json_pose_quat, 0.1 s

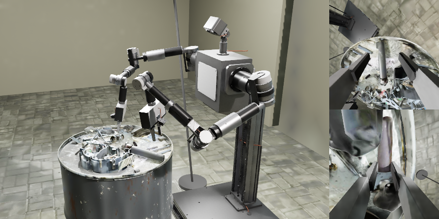R 559 -188 15, 14 -6 -99, -37 -93 0, 20. L 477 268 153, -16 -6 -99, 73 66 -16, 51. Camera 953 1677 824, -32 -88 -34, -94 34 0
{"right": {"position": [0.559, -0.188, 0.015], "rotation": [0.015, 0.979, -0.189, 0.076], "gripper": 0.020}, "left": {"position": [0.477, 0.268, 0.153], "rotation": [0.062, -0.407, -0.909, 0.060], "gripper": 0.051}}

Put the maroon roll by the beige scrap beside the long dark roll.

{"right": {"position": [0.561, -0.188, 0.024], "rotation": [0.002, 0.975, -0.222, 0.015], "gripper": 0.000}, "left": {"gripper": 0.050}}
